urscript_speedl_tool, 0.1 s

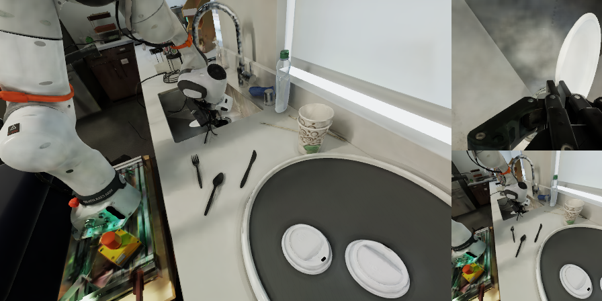R -170 513 794, -31 85 43, -47 -53 71, 7. Camera 435, -10 67 73, 99 15 0

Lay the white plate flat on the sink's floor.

speedl(in_tool([0.001, -0.045, 0.077, 0.00, 0.00, 0.00]), a=5)
rq_move(254)
